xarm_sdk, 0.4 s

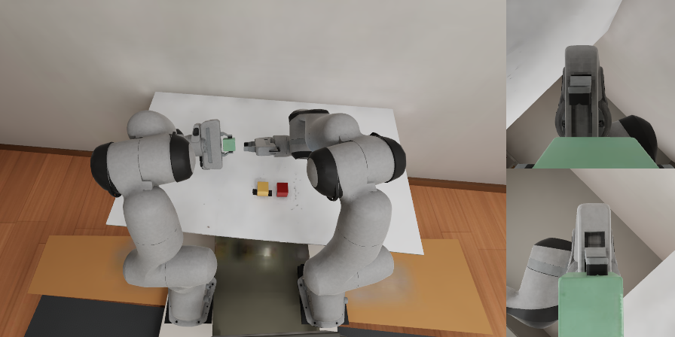R 476 48 172, -3 100 0, 71 2 -71, 78. L 485 115 174, 6 -100 1, 70 5 71, 47. Camera -134 26 1067, 49 0 -87, 1 -100 1
right.set_servo_cartesian([475.8, 48.5, 171.9, -90.0, -45.0, 1.7])
right.set_gripper_position(845)
left.set_servo_cartesian([484.8, 114.8, 174.1, 89.2, 44.4, 2.8])
left.set_gripper_position(510)

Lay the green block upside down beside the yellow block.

right.set_servo_cartesian([474.8, 48.1, 177.3, -89.6, -44.9, -0.2])
right.set_gripper_position(848)
left.set_servo_cartesian([476.2, 116.3, 175.5, 90.4, 45.1, 0.2])
left.set_gripper_position(14)
